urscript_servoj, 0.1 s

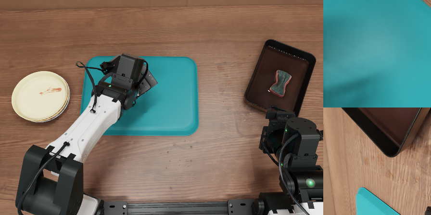R joints 1 36 31 -36 1 92, 245 -256 171, 77 -4 -63, -63 1 -77, 69. L joints -21 94 61 -25 -6 -52, 383 119 110, 53 -12 -84, 43 -82 38, 90. Camera 27 41 900, 33 0 -94, -2 -100 -1
servoj([0.0119, 0.6289, 0.5332, -0.6320, 0.0189, 1.6020]) # right
rq_move(66) # right
servoj([-0.3708, 1.6340, 1.0603, -0.4427, -0.1037, -0.9125]) # left
rq_move(9) # left

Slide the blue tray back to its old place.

servoj([-0.0002, 0.6354, 0.5429, -0.6485, -0.0508, 1.5633]) # right
rq_move(65) # right
servoj([-0.3412, 1.8487, 1.3568, -0.6043, -0.0648, -0.6787]) # left
rq_move(10) # left
